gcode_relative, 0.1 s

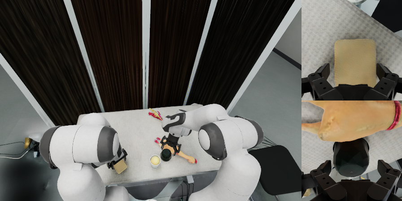R 368 -91 69, -44 24 -86, -52 -86 2, 85. L 287 249 31, -15 -15 -98, -67 74 0, 85. Camera -117 54 1071, 71 -1 -71, 2 -100 3

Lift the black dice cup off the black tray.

T1 G91 G1 X0.0 Y0.0 Z0.0 A-0.1 B0.0 C-0.2 S84.9
T2 G91 G1 X0.4 Y0.0 Z6.1 A0.0 B0.0 C0.0 S85.0
